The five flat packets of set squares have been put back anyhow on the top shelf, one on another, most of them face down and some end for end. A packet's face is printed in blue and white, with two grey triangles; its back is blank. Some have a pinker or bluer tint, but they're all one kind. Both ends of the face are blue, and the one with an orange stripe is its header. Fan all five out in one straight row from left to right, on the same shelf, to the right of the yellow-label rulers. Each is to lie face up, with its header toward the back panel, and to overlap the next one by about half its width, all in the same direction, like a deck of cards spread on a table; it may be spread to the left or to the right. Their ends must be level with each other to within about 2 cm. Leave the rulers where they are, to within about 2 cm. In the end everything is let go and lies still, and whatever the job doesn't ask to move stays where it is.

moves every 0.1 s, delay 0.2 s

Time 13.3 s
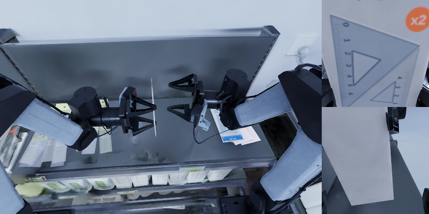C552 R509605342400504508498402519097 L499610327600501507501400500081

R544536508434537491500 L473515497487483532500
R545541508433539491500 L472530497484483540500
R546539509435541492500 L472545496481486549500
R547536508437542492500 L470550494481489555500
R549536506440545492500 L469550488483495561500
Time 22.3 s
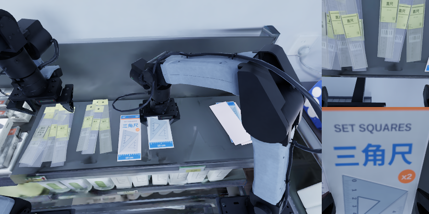C552 R497635334497600499599503512080 L426606325501600501599499513097

R480514499500505503500 L499500497498503501500
R491509503501504504500 L499500497
R494508505502503504500 L500501497
R496509504501502503500 L500501498
R497508504
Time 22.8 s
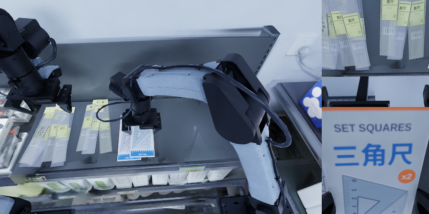C552 R486643330496600497600504508080 L425605325501600500600499509097

R497506504
R498504503
R498502503
R498501503
R499500503
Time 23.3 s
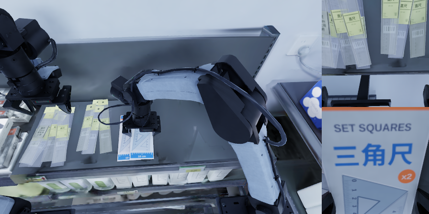C552 R485647330495600497600505507080 L425605324501600499600499509097

R499499503
R500498502
R500498502
R500498502
R500498502
R500498502
R500498502
R500498502
R500498502
R500497502 L508501502503497497500
R500496502 L515502504506495494500
R500496502 L532504508514489485500
R500496502 L546505509521484477500
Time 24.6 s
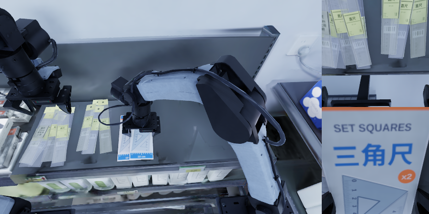C552 R485647331495600497600505507080 L425605325501600499600499509097

R500496502501500500518 L554502512525480468500
R500496502501500500518 L557498518527479462500
R501496502501500500512 L556496524526481457500
R501496501 L557495526525484454500
R504488500 L557491527522490451500
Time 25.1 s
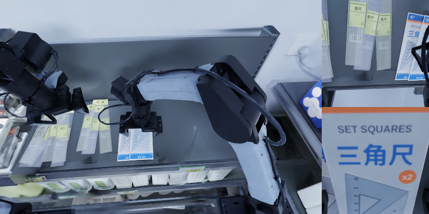C552 R485647331494600498600506506097 L439610325524594523593471524097

R507480500 L557485527521494450500
R527467505502497500500 L557480527520500449500
R546455511504495501500 L557476524519505449500
R566454515506493501500 L557472521518511451500
R575460517507491501500 L558470519517516452500
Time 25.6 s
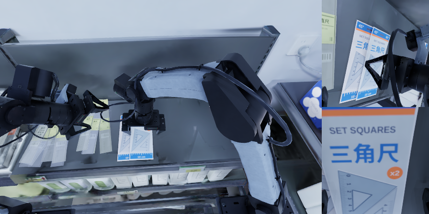C552 R489644332494600498600506506097 L456616330560567544561426528097

R579472516507489499500 L558468516516520455500
R579480515507487497500 L559466512516524457500
R579485516508486496500 L558466507516525462500
R578487517508485495500 L555468502515525467500
R578489518509484495500 L545465499515521474500
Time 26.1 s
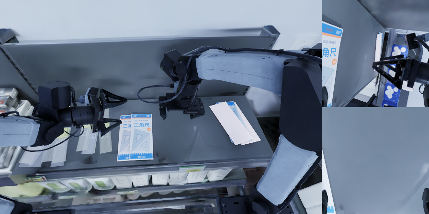C552 R520630340492600504599508509097 L474618338587530539525405519097

R577491519509483494500 L532460498516516480500
R576496519508483493500 L516459495515510486500
R573500520508483492500 L507469494512507490500
R562506519508483492500 L503482493508505494500
R551510516507483492500 L502488493506504496500
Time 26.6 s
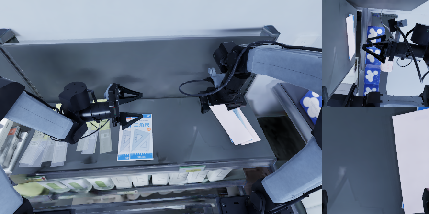C552 R554628347496599510598502517097 L488613341597506525504400509097

R530511514506486494500 L502490493505504497500
R516511512505488496500 L502490493505504497500
R505509509504492497500 L502492494504503497500
R501507507502494498500 L501494496503502498500
R501505506501496499500 L500498497
